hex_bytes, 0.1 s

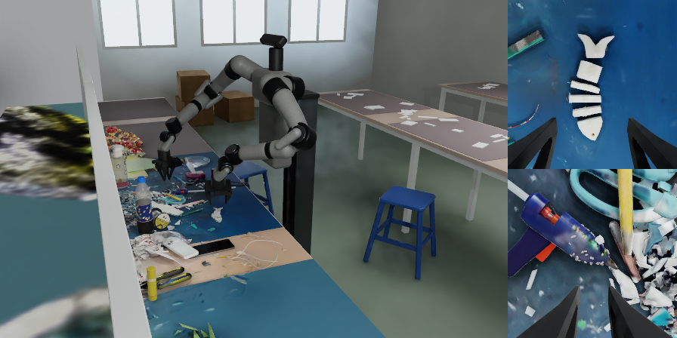R -403 762 1966, 5 100 -7, -70 -1 -71, 24. L -146 769 1713, -5 95 31, 99 0 15, 59. Base. Camera 842, 0 34 94, 100 0 0

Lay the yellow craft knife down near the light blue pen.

8F185B80F81E80B79CB32800800800800800800559800800800
